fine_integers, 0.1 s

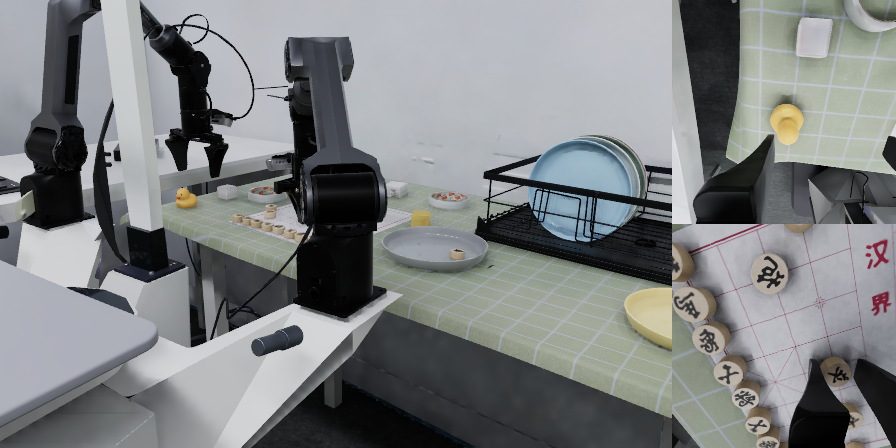R 366 27 18, 3 3 -100, 89 -46 2, 38. L 324 301 91, 0 0 -100, -4 -100 0, 99. Camera -567 -676 372, 79 54 -30, 57 -82 0
36615,2738,1808,-26773,-16353,-669,3752,32363,30088,9082,-31376,552,8,9923

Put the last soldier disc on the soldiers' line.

36618,2726,2165,-26746,-16360,-667,3842,32362,30096,9086,-31375,553,9,9931
